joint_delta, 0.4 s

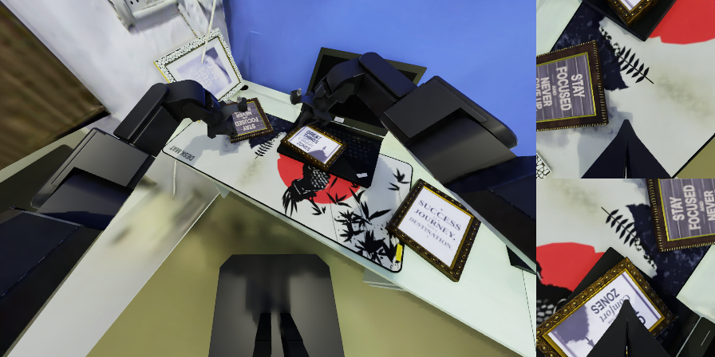R joints -61 19 49 -52 -34 77 50, 656 -90 108, 5 45 -89, 98 15 13, 0. L joints 46 -29 -38 77 45 -56 -71, 619 140 109, 23 -40 -89, -97 -15 -18, 0. Torso joints 80. Base. Camera 219 25 494, 50 1 -86, 0 -100 -1

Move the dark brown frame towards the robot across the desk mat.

B519496513
